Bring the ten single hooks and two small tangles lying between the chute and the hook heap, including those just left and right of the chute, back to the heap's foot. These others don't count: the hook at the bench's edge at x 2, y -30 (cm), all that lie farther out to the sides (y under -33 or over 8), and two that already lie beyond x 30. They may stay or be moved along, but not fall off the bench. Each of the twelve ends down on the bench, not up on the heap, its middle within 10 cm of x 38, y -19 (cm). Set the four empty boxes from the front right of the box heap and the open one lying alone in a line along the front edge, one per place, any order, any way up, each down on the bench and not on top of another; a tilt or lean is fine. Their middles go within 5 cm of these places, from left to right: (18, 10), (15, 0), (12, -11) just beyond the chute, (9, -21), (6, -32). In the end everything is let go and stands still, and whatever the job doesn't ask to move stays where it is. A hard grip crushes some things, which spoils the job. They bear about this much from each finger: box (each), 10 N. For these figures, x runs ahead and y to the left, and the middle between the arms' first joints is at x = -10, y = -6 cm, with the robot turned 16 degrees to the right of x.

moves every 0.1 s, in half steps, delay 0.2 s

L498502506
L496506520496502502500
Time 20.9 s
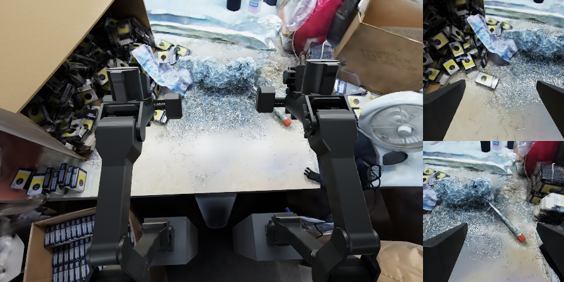C565 R550624348498563577600500502085 L456628343494565575600502506086

L493514544492506502500
L487524564488508502500
L481536580486510502500
L476550590486512504500
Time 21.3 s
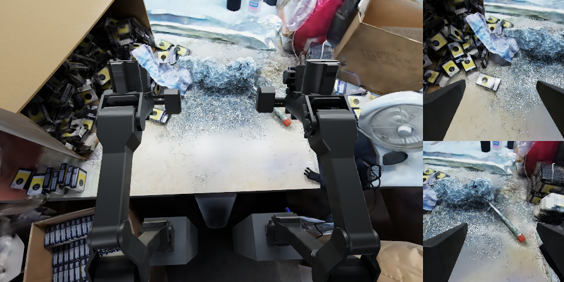C565 R550624348498563577600500502085 L455631351496569572600503503086

L470566599484514504500
L464580601484514502500
L460590597484514500500
L462598589486514498500
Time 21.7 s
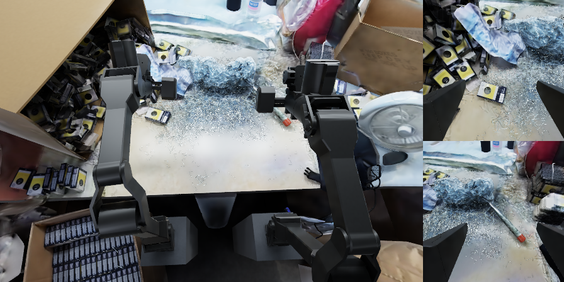C565 R550624348498563577600500502085 L449644369500577564600505494086

L461600577488512498500
L463596563488510498500
L469584551490510498500
L479566534494508498500
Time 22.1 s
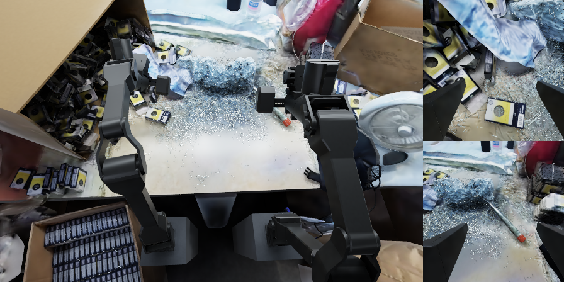C565 R550624348498563577600500502085 L441665385507583555599502485086

L486540520
L494514508
hold
hold
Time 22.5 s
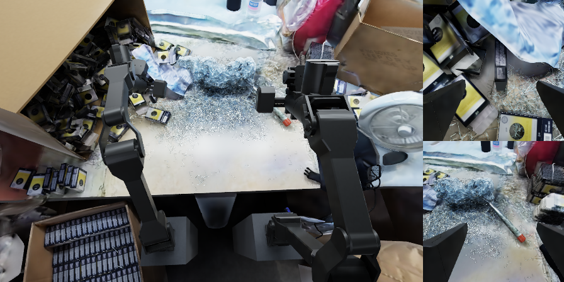C565 R550624348498563577600500502085 L437675389509585552598500482086

L502496502
L502496502
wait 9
L502506504498500500460
L502514508498500500460
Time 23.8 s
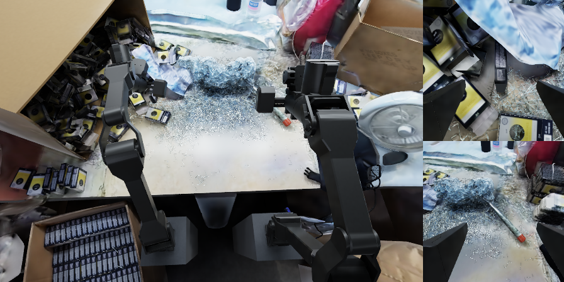C565 R550624348498563577600500502085 L437674389509584553598500482086

L502516510500500500465
L502516508500498500487
L502514506498498500507
L502512506
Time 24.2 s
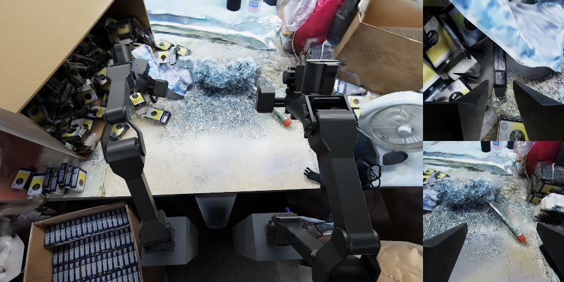C565 R550624348498563577600500502085 L438676391509584553598500482037

L502512506
L500510504
L500510506
L502510504
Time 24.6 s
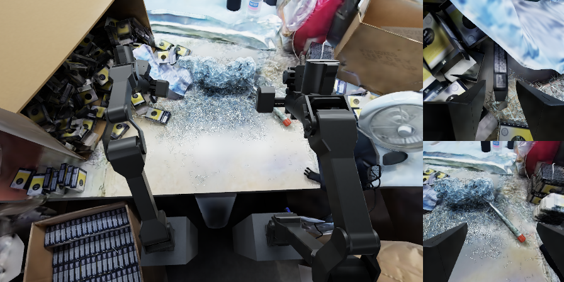C565 R550624348498563577600500502085 L438678392509585552598500482036

L500510504
L500510504
L500510506
L500510506
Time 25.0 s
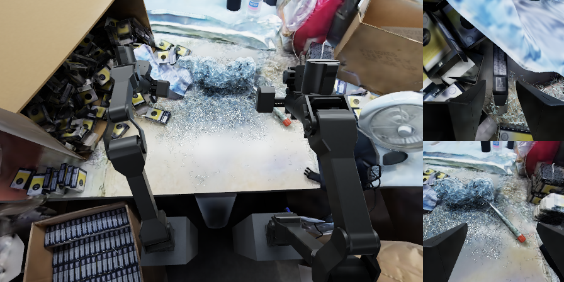C565 R550624348498563577600500502085 L439680393509585552598500482036

L502510504
L502510504500498500500
L500508504
L500508504
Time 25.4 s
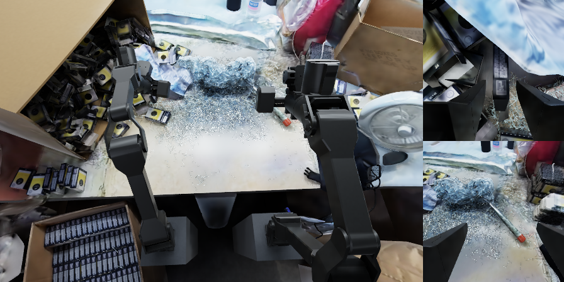C565 R550624348498563577600500502085 L439681394509585552598500482036

L498506500
hold
hold
hold
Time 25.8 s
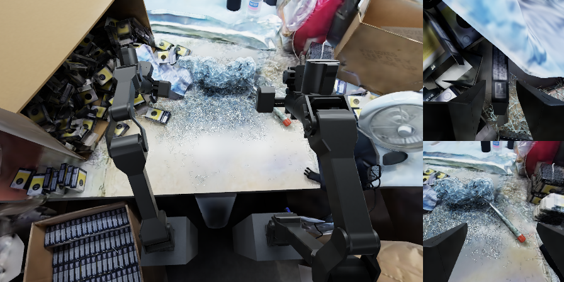C565 R550624348498563577600500502085 L439682394509585552599501483036

L498500500500498500479
L500502500500500500479
L500502500500500500492
hold
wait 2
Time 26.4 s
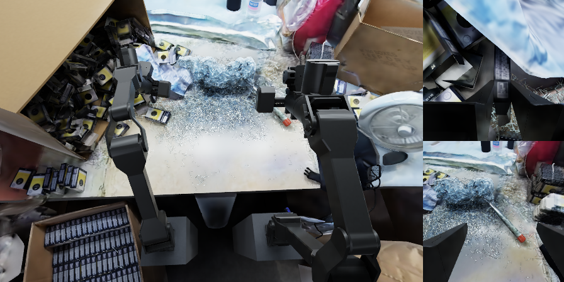C565 R550624348498563577600500502085 L439682394509585552599500483016

R512496498500504500500 L496492492500496500500
R522494494500508500500 L488486484500490500500
R528488491502510500500 L486484478500488500500
R528488493502510498500 L486482480500488500500
R524488494500508500500 L486486480500488500500
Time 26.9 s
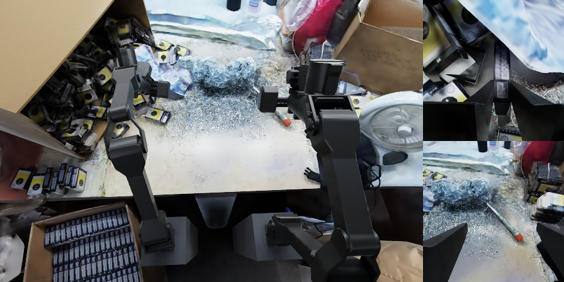C565 R552624348500563577600500499085 L438681392506585552599501487017

R526488494500508500500 L490486482500490500500
R526490494502508500500 L498490482500494500500
R526488494502510500500 L500490484500494500500
R528488491502510500500 L498488484500492498500
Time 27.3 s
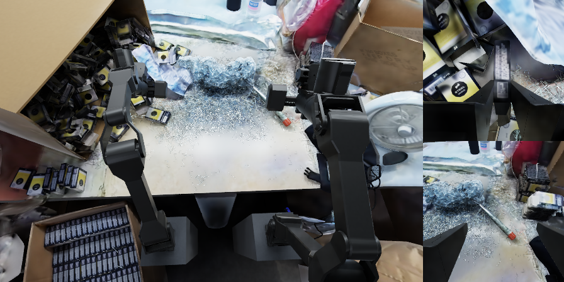C565 R558621346506563578600500492085 L435678388502585553600501495017

R528488491500510500500 L498488484500492500500
R528490491500510500500 L498486484500494500500
R528488491500508498500 L498488484500494500500
R526488494502508498500 L498488484500494500500
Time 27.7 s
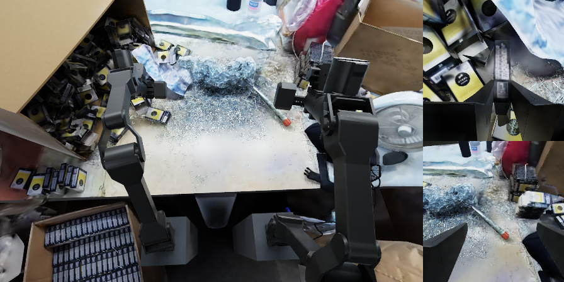C565 R563619345511562577599500486085 L435675385500585553600501499017

R526488494502510500500 L506484484
R526490494502510500500 L510480486500502500500
R528488493502510500500 L512478486500506500500
R528488491500510500500 L514478484500508500500
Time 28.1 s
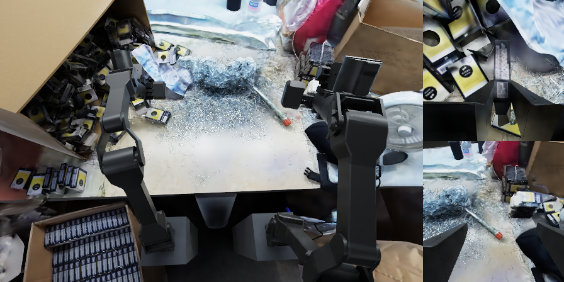C565 R568617344515562577598500481085 L436673382499585552600500502017

R528488491500510500500 L516478486500506500500
R528488493502508500500 L516480486500506500500
R528490495502508498500 L514478486500506500500
R526490494500508498500 L514480486500506500500
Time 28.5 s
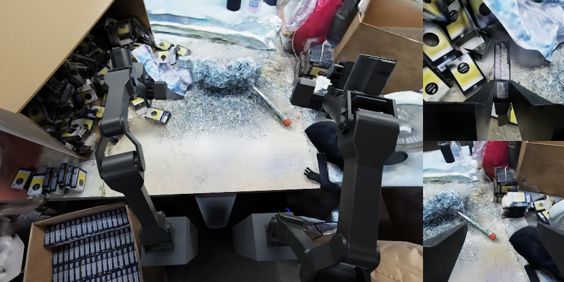C565 R575615342522561576596500473085 L439668379501585552600500497017

R526488494500510500500 L508480492
R526488492500510500500 L502480498
R526488494502510500500 L500478500
R524490494502508500500 L502480500
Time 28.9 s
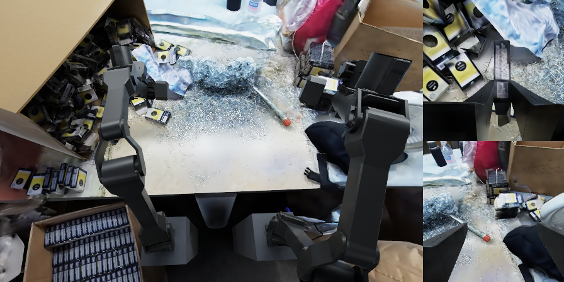C565 R580613341526561575594500467085 L440664377502585552600500495017

R524492494500508500500 L502482500
R520492496500506500500 L500484500
R518492496500506500500 L500484500
R518492496502506500500 L502488500
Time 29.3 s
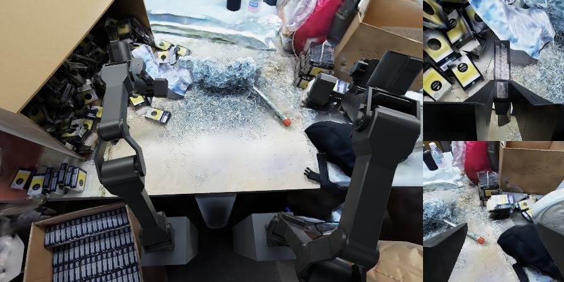C565 R584611339530560574593500462085 L440661377502585552600500495017

R516494496 L500488500
R514496498500504500500 L500488500
R510494498500504500500 L500490500
R510496498500504498500 L500494502
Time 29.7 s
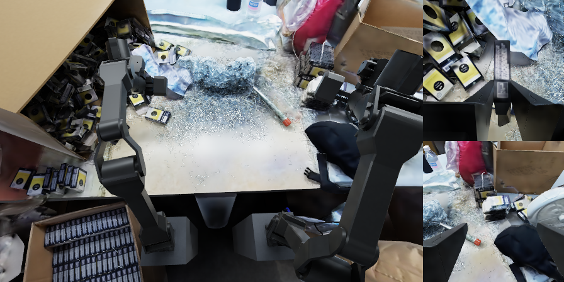C565 R588610339533560573591500459085 L440659377502585552600500495017

R510494498500504498500
R510496498
R510496498500504500500
R508498498
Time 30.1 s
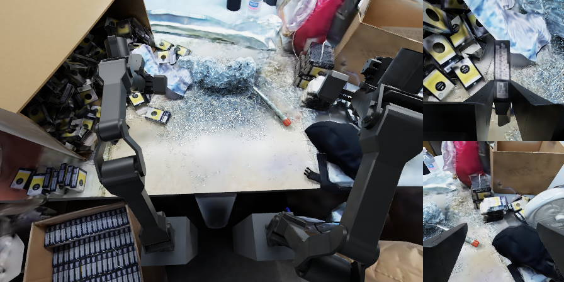C565 R590609338535560572590500457085 L440658377502585552600500495017

R508496498
R508496498502504500500
R510496498
R508498498
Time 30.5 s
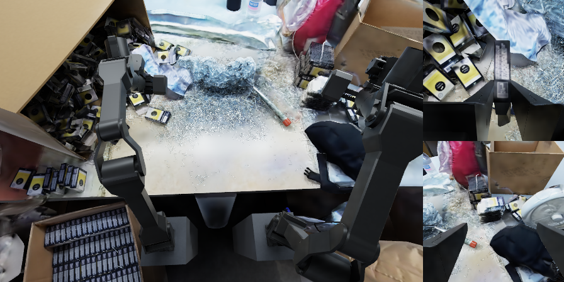C565 R591608338536559572589499455085 L440658377502585552600500495017

R508496498500504500500
R508494498
R506496500
R504498500
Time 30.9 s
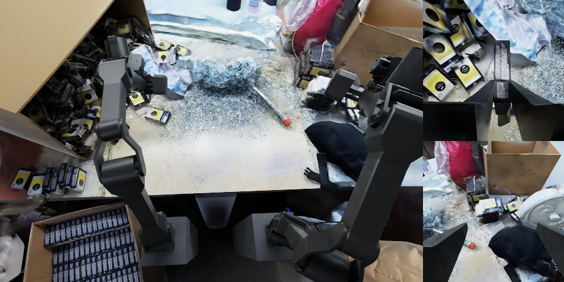C565 R593608337538559571588500453085 L440658377502585552600500495017

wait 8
L500500498
L502500496500504502500
L502506492498508504500
L502508490496512508500
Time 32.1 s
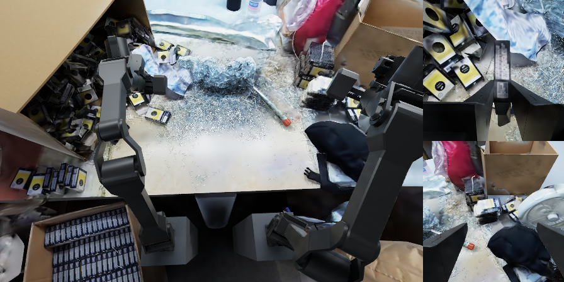C565 R594607337538559571588500453085 L440658377503585552600501494017

L500508486494516510500
L502514482492520512500
L502516480492524512500
L502516476490526514500
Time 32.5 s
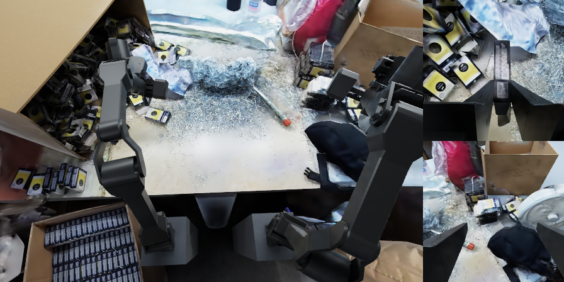C565 R594607337538559571588500453085 L441660374504587549598506483017

L504516474490530514500
L503518470488532516500
L505522468488536516500
L503522464486540516500
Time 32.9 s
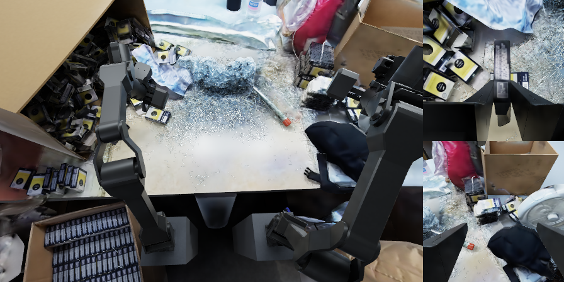C565 R594607337538559571588500453085 L442663369505591542592512462017

L503520462488542514500
L505520460486544514500
L505522460486546514500
L505520458486548514500
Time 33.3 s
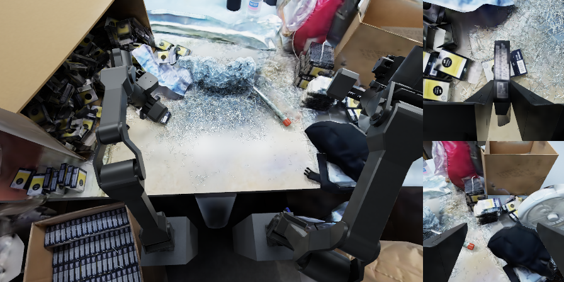C565 R594607337538559571588500453085 L443667363506594533578516440017

L505522454486550512500
L505518452486552510500
L505518454486554508500
L507518454486554508500
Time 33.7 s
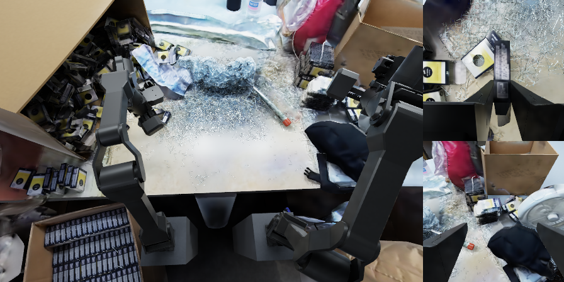C565 R594607337538559571588500453085 L444671353509598520547513413017

L507516452486554506500
L507514450488554504500
L507512452488554502500
L509512452488554500500
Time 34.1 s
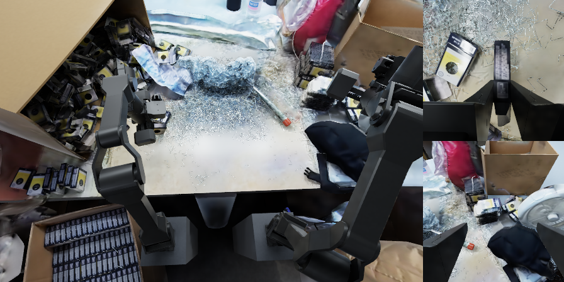C565 R594607337538559571588500453085 L446674345511599509516507401017

L507510452488554498500
L507508454488552496500
L509508456490550496500
L507506456490548494500
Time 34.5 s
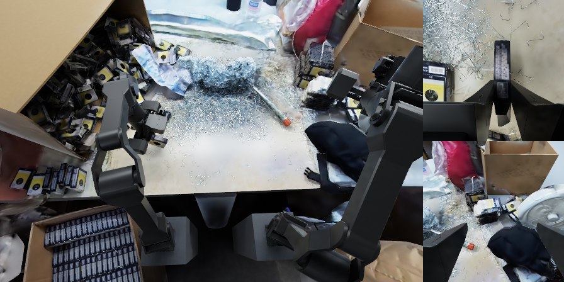C565 R594607337538559571588500453085 L448676335514599496478499402017

L507504458492546494500
L507504460492544492500
L507502462492542492500
L505502466492540490500
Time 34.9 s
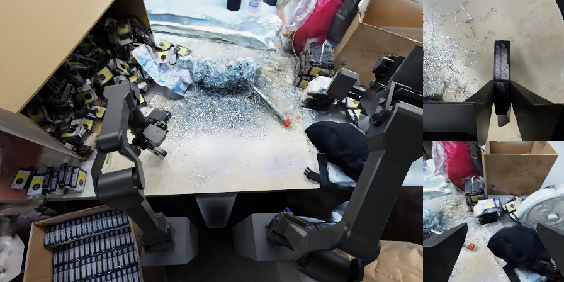C565 R594607337538559571588500453085 L449677326516597484445496417017

L505500468494536490500
L505500470494532490500
L506500474496528492500
L504500478496524492500
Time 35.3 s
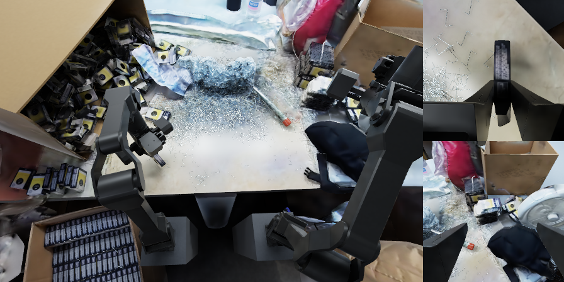C565 R594607337538559571588500453085 L451677320518596476427497432017

L502500480496520494500
L502500484496516494500
L502500490498512496500
L502500494500506498500
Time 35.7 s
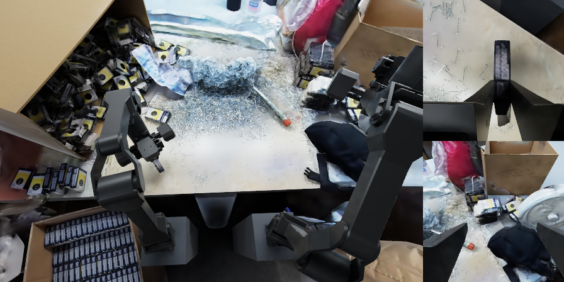C565 R594607337538559571588500453085 L451677316519594471417499444017

hold
hold
hold
hold
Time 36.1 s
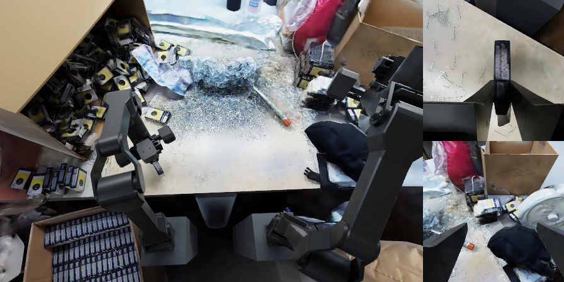C565 R594607337538559571588500453085 L452677315519593470415500448017

hold
L498512502
L500524502
L500530502
L500530502
L500530502
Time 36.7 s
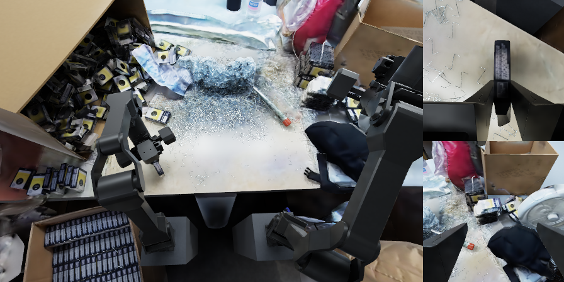C565 R594607337538559571588500453085 L452680315519593470415500448017

L500520500
L510508506500504500500
L520504512498506500500
L526502518500508500500
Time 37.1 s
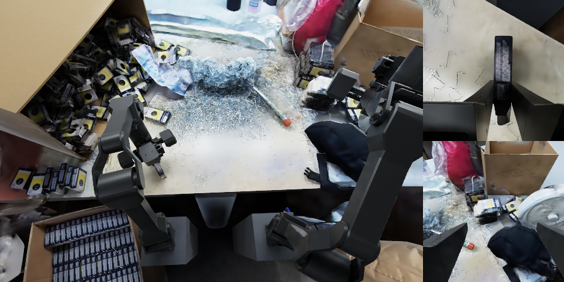C565 R594607337538559571588500453085 L452684315519594470415500448017

L526502518500508500500
L526502518500510500500
L526502520500510500500
L526502520500508498500
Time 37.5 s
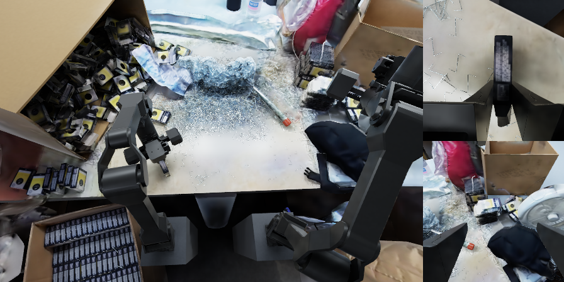C565 R594607337538559571588500453085 L456684318516593468412499453017

L514500512
L516500510500498500500
L524502510
L530500513502496500500
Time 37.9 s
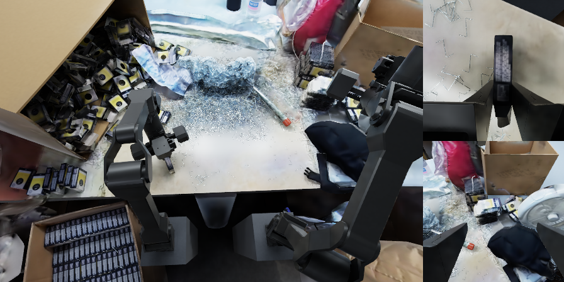C565 R594607337538559571588500453085 L460684320516593467410500457017

L528500513502494498500
L528500513500494500500
L528500513500494500500
L526502514
